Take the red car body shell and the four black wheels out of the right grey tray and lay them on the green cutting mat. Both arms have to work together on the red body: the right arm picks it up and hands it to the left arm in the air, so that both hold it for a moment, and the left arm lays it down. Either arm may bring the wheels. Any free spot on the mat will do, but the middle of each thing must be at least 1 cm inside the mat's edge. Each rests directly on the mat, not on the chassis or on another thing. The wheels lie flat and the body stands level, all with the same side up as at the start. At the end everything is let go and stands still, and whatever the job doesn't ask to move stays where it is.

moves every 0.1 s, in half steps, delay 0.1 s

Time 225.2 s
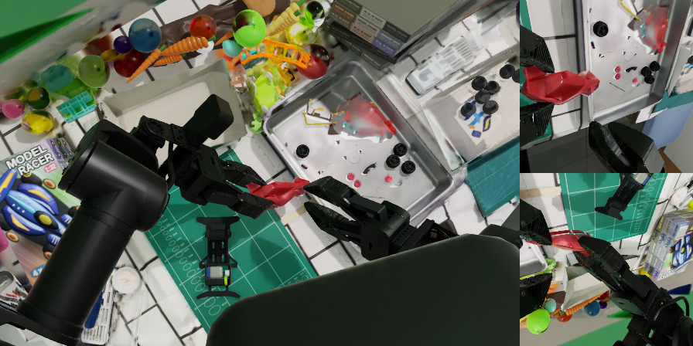C581 R519717278427550548489423563035e632632228 L507734276573566485525453415034e436655211

L506548432536512503490e523514388
L507540420536512503490e523504384
L504532409534514504490e521494384
L502526401530516505490e521486388
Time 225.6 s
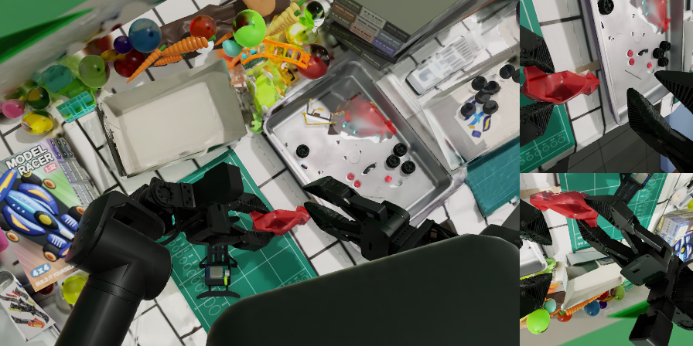C581 R519717278427550548489423563035e632632228 L507743263570571497517479404034e440656190

L500518400525518507490e521480398
L502512403521518506490e519476410
L503504415516516503490e514476425
L502502431510512502490e510478445
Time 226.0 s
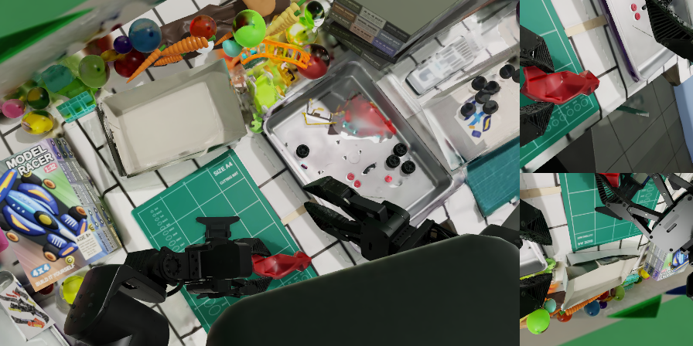C581 R519717278427550548489423563035e632632228 L507745245566575500504496400034e443653173

L502500458506506501490e506486467
L503500482e503494484
L503500496
hold
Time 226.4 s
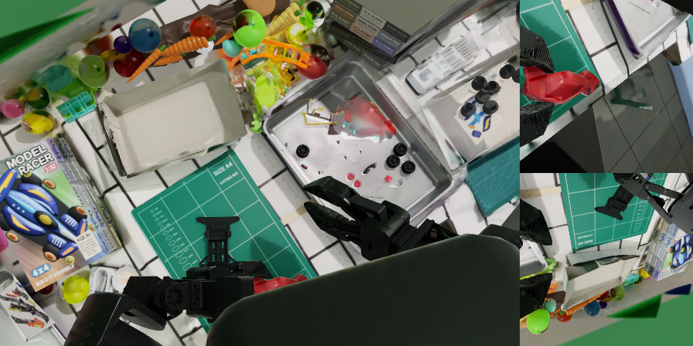C581 R519717278427550548489423563035e632632228 L507745239566575500502499400034e444651168

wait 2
L502512500
L500522500
L500520498
L502514500
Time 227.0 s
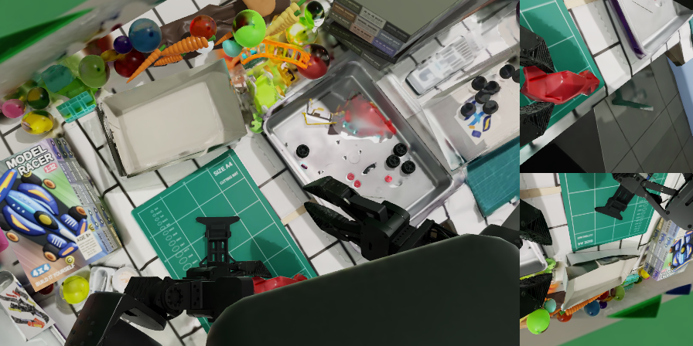C581 R519717278427550548489423563035e632632228 L506748239566575501502499400034e444652169

L504506501500502500521
L502504500500500500521
L502502498500500500518
L502502498500500500508
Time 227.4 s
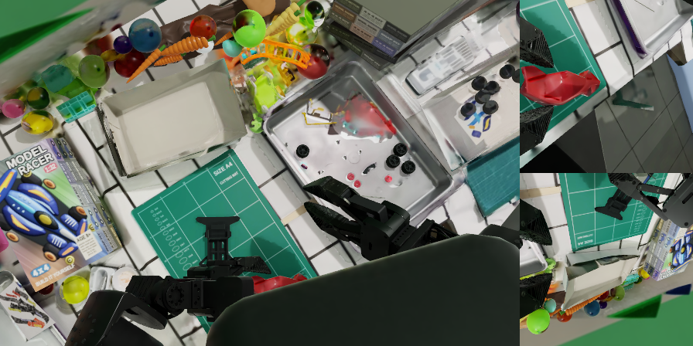C581 R519717278427550548489423563035e632632228 L506749240566575501502499400052e445652170

hold
hold
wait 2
L494482499
L486464499
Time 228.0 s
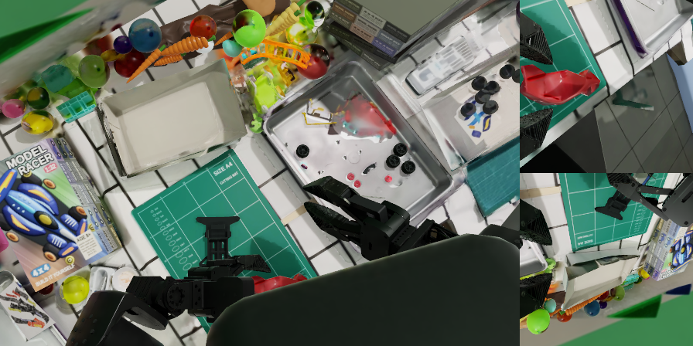C581 R519717278427550548489423563035e632632228 L507748239566575500501499400054e444651169

L463442501
L449430501
L433432502
L425438500
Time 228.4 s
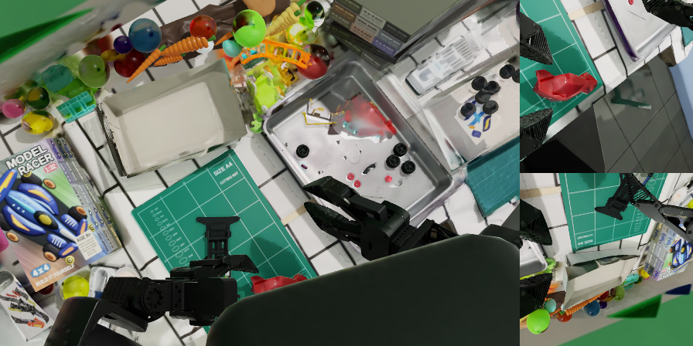C581 R519717278427550548489423563035e632632228 L499735239567575500501499400054e439647164

L417444499
L419446499
L435456500
L449466501
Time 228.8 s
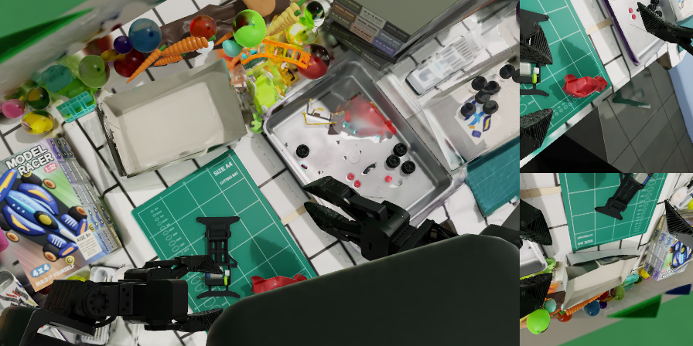C581 R519717278427550548489423563035e632632228 L484725239566575500502499400054e432641161

L474482499
L490494500
hold
hold
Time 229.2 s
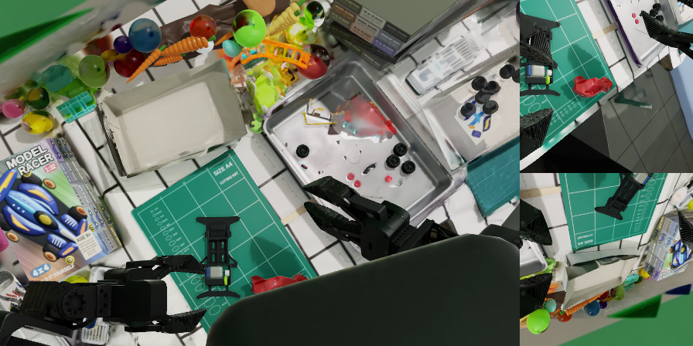C581 R519717278427550548489423563035e632632229 L481723239566575501502499400054e429639160

hold
R501508508493496493500
R501516516486492485500
R501510529488492486500
R499510530488492488500
R499514530484492485500
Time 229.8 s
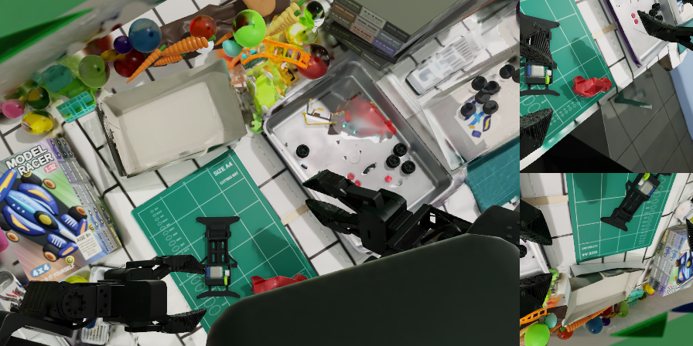C581 R520722280431562537478433570035e632632233 L481723239566575501502499400054e429639160

R498512532484492485500
R495502526494494491500
R495504526492494490500
R498514522486492487500
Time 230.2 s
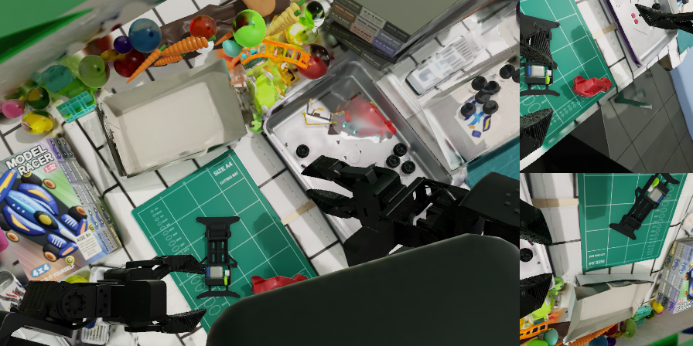C581 R520724283436572527468443575036e630633238 L481723239566575501502499400054e429639160

R498514532486492485500
R497508526492496490500
R495506526492496490500
R498514520484492487500
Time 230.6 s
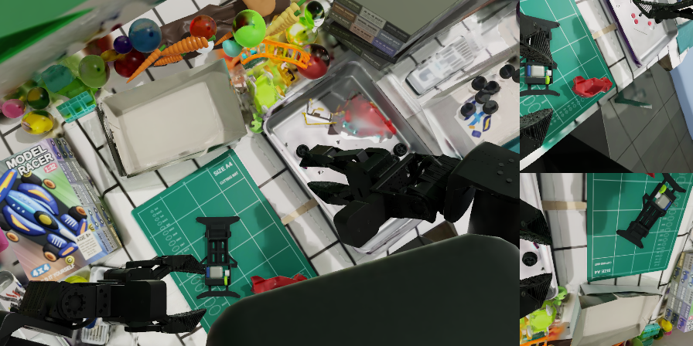C581 R520728287442579517459453579035e627635243 L481723239566575501502499400054e429639160

R497514530484492485500
R495508526492494490500
R494508521491494492500
R499516518486492487500
